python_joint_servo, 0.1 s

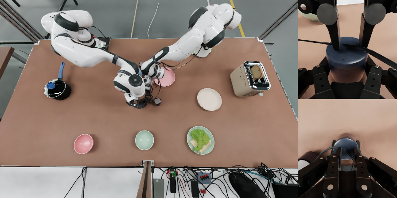R joints 3 60 54 -81 -50 115 84, 540 -51 75, 0 0 -100, -32 -95 0, 28. L joints -33 57 -25 -97 140 125 -143, 545 -50 22, 88 -31 -37, -33 -94 0, 60. Camera 822 24 940, -33 -1 -94, 0 100 -1
right.servo_j([0.059, 1.039, 0.936, -1.413, -0.875, 2.013, 1.469])
right.gripper.move(0.028)
left.servo_j([-0.577, 1.001, -0.435, -1.686, 2.445, 2.177, -2.502])
left.gripper.move(0.060)

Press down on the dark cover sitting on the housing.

right.servo_j([0.052, 1.011, 0.968, -1.391, -0.853, 1.964, 1.452])
left.servo_j([-0.576, 0.993, -0.436, -1.695, 2.440, 2.175, -2.500])
left.gripper.move(0.045)
